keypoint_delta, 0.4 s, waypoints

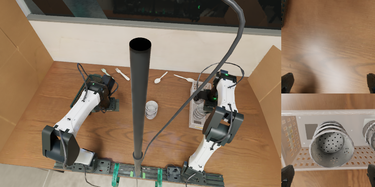R 395 772 440, 1 100 2, 22 -2 97, 92. L -171 750 399, -1 99 16, 100 0 6, 91. Camera 930, 1 83 56, 100 -2 0

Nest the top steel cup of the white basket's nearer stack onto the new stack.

R500500500500498494501500503 L456503475500501508492500491
